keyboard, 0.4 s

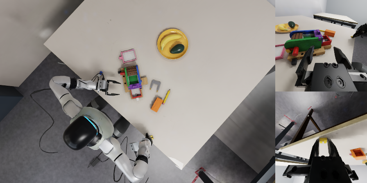R 75 1315 -247, 24 97 7, -35 1 94, 23. L -114 1242 64, 98 17 -13, -13 -1 -99, 60. Camera 1327, 0 100 4, 100 0 0

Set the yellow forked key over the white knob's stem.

R> r19 w1 e1 j1 x23
